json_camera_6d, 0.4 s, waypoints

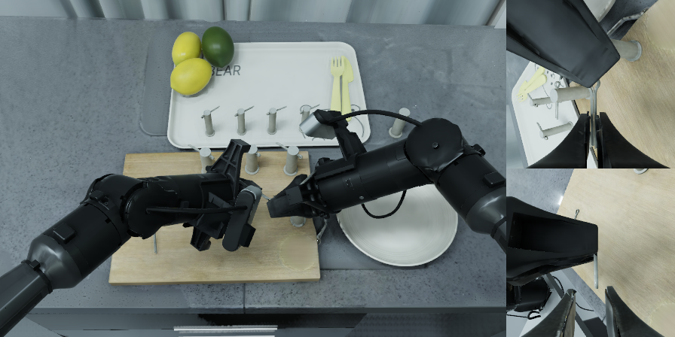R 39 50 630, -78 31 55, 57 -4 82, 19. L -3 33 651, 59 -3 81, -35 89 29, 3. Camera 705, -1 -51 -86
{"right": {"position": [0.039, 0.050, 0.630], "rotation": [-0.280, -0.949, 0.145, 0.566, -0.041, 0.823], "gripper": 0.019}, "left": {"position": [-0.003, 0.033, 0.651], "rotation": [0.728, 0.457, -0.511, -0.354, 0.889, 0.290], "gripper": 0.003}}

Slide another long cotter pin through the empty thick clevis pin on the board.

{"right": {"position": [0.036, 0.049, 0.635], "rotation": [-0.272, -0.951, 0.146, 0.574, -0.039, 0.818], "gripper": 0.019}, "left": {"position": [-0.003, 0.033, 0.651], "rotation": [0.727, 0.458, -0.511, -0.356, 0.889, 0.289], "gripper": 0.000}}
